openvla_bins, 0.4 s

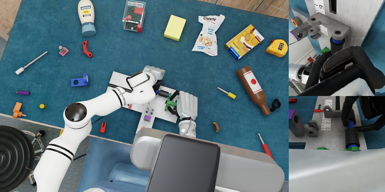R 107 31 1110, -73 -9 68, 30 -94 19, 25, tips -30 81 134, -35 121 133, -30 80 72, -46 83 67, -64 89 60. L 50 -17 1109, 34 76 55, 23 -63 74, 15, tips 33 85 131, 38 116 130, 32 81 71, 49 85 65, 65 90 57. Camera 1125, 0 -19 -98

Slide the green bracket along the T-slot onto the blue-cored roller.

128 129 128 129 128 128 75 128 128 128 128 128 128 128 128 128 128 128 128 128 128 128 129 129 128 128 128 128 79 128 126 129 128 132 129 128 128 128 128 128 128 128 128 128
